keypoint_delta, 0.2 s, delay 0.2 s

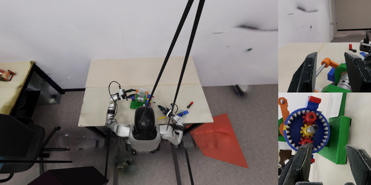R 168 1038 433, -72 18 67, 32 94 10, 42. L -56 886 500, 95 -14 27, 29 10 -95, 33. Camera 1119, -1 87 49, 100 1 0

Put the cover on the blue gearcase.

R548471514484567468517562461 L489489522495554535492528517
